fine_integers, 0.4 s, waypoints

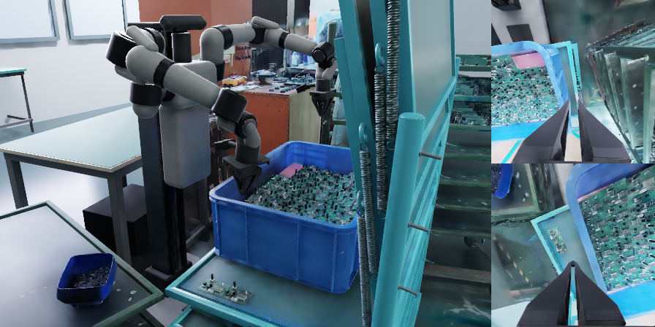R 381 -221 256, -16 5 -99, 27 96 0, 6. L 278 460 313, 1 4 -100, 6 100 4, 14. Camera 916 -975 666, -54 77 -34, 82 57 0
38136,-22079,25624,-4034,-29515,-368,552,27822,46027,31258,908,31260,574,1357

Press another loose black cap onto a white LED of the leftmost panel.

36500,-25703,26489,-4146,-29360,-378,0,27819,46034,31259,898,31261,570,1358
